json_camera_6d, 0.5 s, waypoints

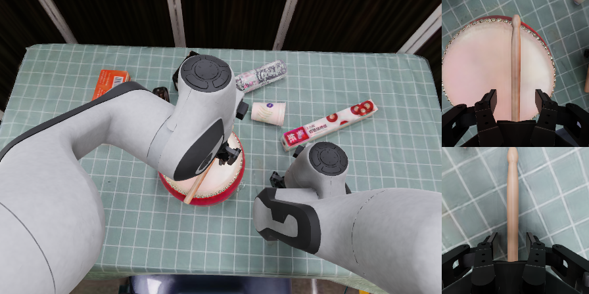R 190 131 841, 0 34 94, 87 46 -16, 39. L -24 17 709, -1 36 93, 88 45 -16, 53. Camera 859, 1 -35 -94
{"right": {"position": [0.190, 0.131, 0.841], "rotation": [0.490, -0.819, 0.299, 0.872, 0.462, -0.164], "gripper": 0.039}, "left": {"position": [-0.024, 0.017, 0.709], "rotation": [0.473, -0.820, 0.323, 0.881, 0.446, -0.158], "gripper": 0.053}}

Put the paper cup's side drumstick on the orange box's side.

{"right": {"position": [0.191, 0.106, 0.767], "rotation": [0.488, -0.817, 0.308, 0.873, 0.458, -0.167], "gripper": 0.085}, "left": {"position": [-0.025, 0.027, 0.738], "rotation": [0.476, -0.822, 0.312, 0.879, 0.448, -0.162], "gripper": 0.053}}
